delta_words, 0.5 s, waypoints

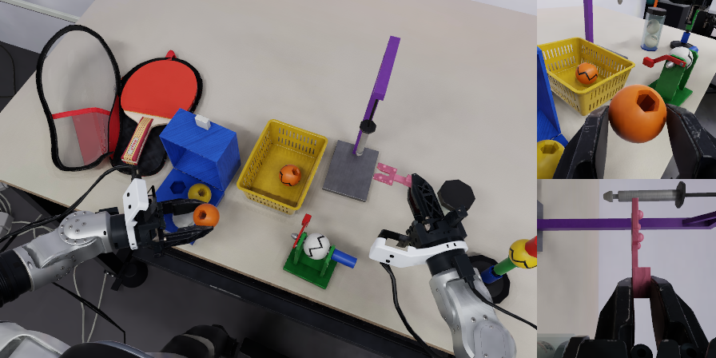R 206 528 279, -20 0 98, 0 -100 0, 12. L -99 590 255, 95 16 26, 28 -13 -95, 39. Camera 687, 0 88 48, 100 0 0

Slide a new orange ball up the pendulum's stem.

R right 0 close 12 L right 194 down 2 away 71 tipnear 17 ccw 10 tipleft 13 close 6
